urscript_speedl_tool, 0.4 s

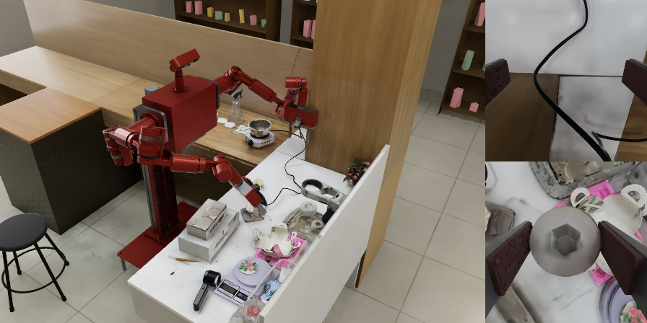R 69 1132 1325, 49 86 15, 47 -11 -87, 51. L 284 1133 1869, -1 100 -2, -84 0 54, 94. Camera 1299, 0 56 83, 100 0 0

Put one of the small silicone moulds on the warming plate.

speedl(in_tool([-0.197, -0.153, -0.225, 0.33, 0.06, -0.23]), a=5) # right
rq_move(144) # right
speedl(in_tool([0.000, 0.000, 0.000, 0.00, 0.00, 0.00]), a=5) # left
rq_move(1) # left
